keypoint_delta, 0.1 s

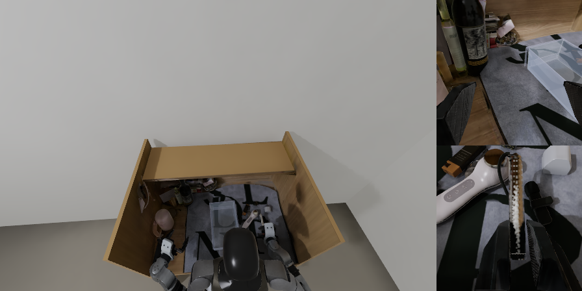R 252 1057 333, -5 59 80, 100 -2 8, 13. L -207 923 261, 38 24 89, 92 -5 -38, 82. Camera 1111, -1 72 69, 100 2 0

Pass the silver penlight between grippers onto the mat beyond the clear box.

R501500500515497503489497501 L500500500
